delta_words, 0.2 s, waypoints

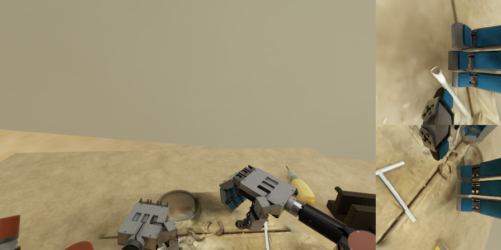R 148 451 418, -16 98 10, 16 12 -98, 29, tips -99 -65 136, -96 -107 133, -71 -123 130, -44 -138 126. L -73 542 387, -2 100 -5, -40 3 92, 0, tips -99 74 130, -84 92 118, -50 91 95, -25 105 86. Base. Camera 545, 0 35 94, 100 0 0

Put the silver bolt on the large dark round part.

R near 1 tipaway 0 open 1t500499500i501502499m501501499r501502499 L up 48 tipaway 0 close 1m502496491r502496491 B500500500
